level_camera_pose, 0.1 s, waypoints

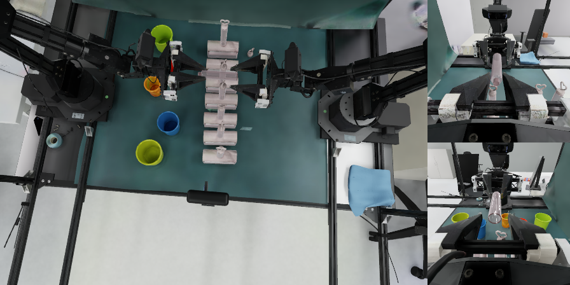R 63 653 311, -100 1 7, 7 -1 100, 45. L -25 641 317, 100 2 -8, -8 -1 -100, 19. Camera 901, 1 98 20, 100 -1 0
R516663328400501507507499600045 L494660329600502492492499400019

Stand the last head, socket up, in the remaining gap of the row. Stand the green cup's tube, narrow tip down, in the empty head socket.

R515661328400499507507499600045 L494660329600502492492500400000
